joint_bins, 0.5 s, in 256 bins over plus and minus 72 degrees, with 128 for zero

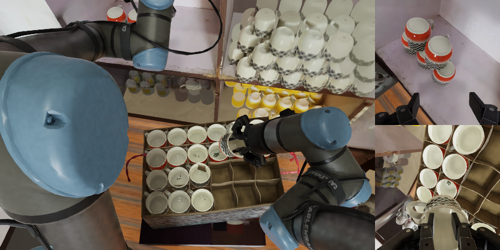R joints -45 -95 -147 1 101 104, 369 -54 65, 21 44 -87, -78 -46 -42, 31. L joints -92 -113 -103 -23 107 -42, 699 228 155, 51 28 -81, 65 -74 16, 79. Camera 74 -1 756, 44 11 -89, 12 -99 -6

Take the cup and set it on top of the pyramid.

115 87 147 206 145 210 207 151 146 121 74 47 140 231
